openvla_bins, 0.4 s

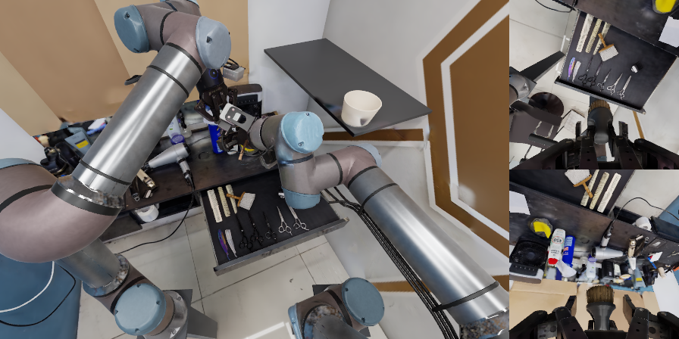R -74 -104 655, -55 -12 83, -75 52 -42, 64. L -81 -128 637, 29 81 51, 74 -52 41, 21. Camera 921, 0 -63 -78

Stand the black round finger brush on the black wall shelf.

128 128 128 128 129 127 70 128 128 128 128 128 128 1
